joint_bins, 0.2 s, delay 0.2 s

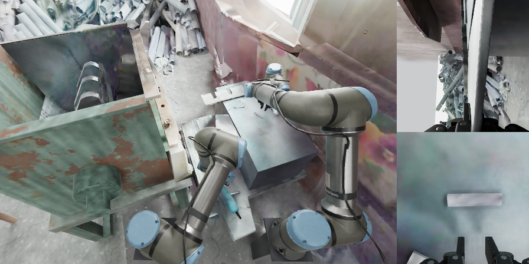R joints -82 -133 -76 -59 85 -127, 757 -337 43, 5 -6 -100, 71 70 -1, 26. L joints -119 -169 -94 86 125 90, 607 -34 -12, 100 8 4, 4 -3 -100, 7. Camera -127 66 920, 62 3 -79, 1 -100 -3

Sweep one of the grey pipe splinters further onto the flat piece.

130 128 123 132 128 129 77 128 128 128 128 128 128 0
